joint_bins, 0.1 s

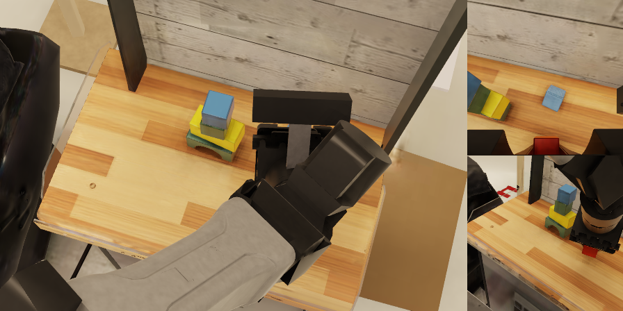R joints -28 81 35 -10 -28 -34, 288 -90 42, 66 17 -73, 25 -97 0, 26. Camera 40 -103 753, 35 11 -93, 30 -96 0

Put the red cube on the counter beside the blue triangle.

128 129 127 130 128 128 72
